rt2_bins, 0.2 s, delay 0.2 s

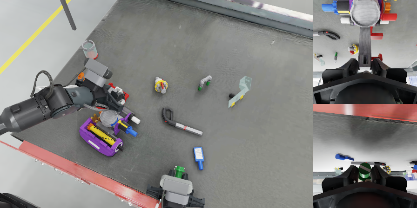R 288 -208 54, 85 11 -52, -12 99 1, 22. L 437 63 171, 68 -17 -72, 24 97 -1, 26. Camera 131 -195 760, 46 17 -87, 35 -94 0

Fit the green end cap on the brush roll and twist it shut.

0 125 143 136 117 125 153 255 128 128 128 128 128 128 255
